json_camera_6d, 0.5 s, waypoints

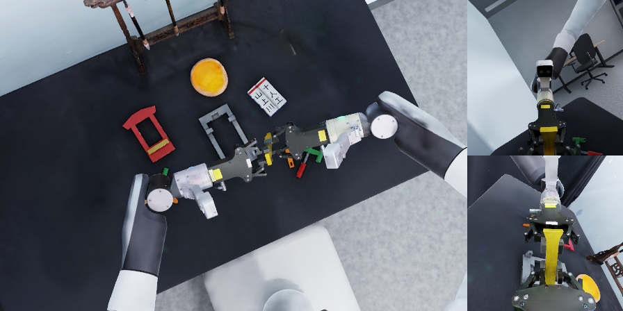R 90 -21 1144, -95 23 20, -29 -87 -39, 18. L 72 0 1110, 95 -32 3, 29 87 39, 18. Camera 1274, 0 -12 -99
{"right": {"position": [0.090, -0.021, 1.144], "rotation": [-0.085, 0.428, -0.900, -0.291, -0.874, -0.388], "gripper": 0.018}, "left": {"position": [0.072, 0.000, 1.110], "rotation": [0.150, 0.362, -0.920, 0.287, 0.875, 0.391], "gripper": 0.018}}

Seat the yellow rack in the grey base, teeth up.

{"right": {"position": [0.089, -0.021, 1.144], "rotation": [-0.086, 0.428, -0.899, -0.287, -0.875, -0.389], "gripper": 0.033}, "left": {"position": [0.073, 0.001, 1.110], "rotation": [0.152, 0.362, -0.920, 0.288, 0.874, 0.391], "gripper": 0.000}}
